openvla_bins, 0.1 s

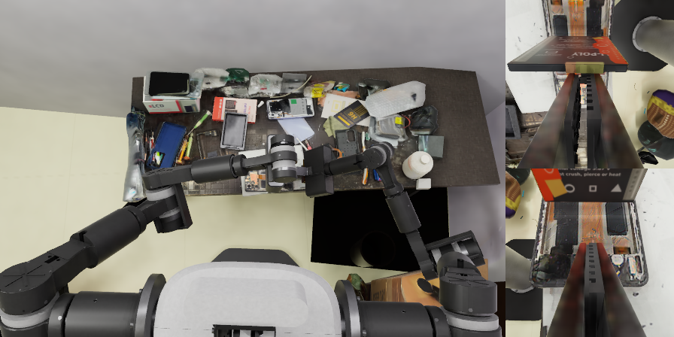R 126 31 1292, -70 21 68, -1 -96 29, 0. L 53 16 1209, -6 28 96, 0 96 -28, 4. Camera 1280, -1 -29 -96

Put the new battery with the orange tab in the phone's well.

128 128 128 128 128 128 0 129 129 131 128 128 128 0
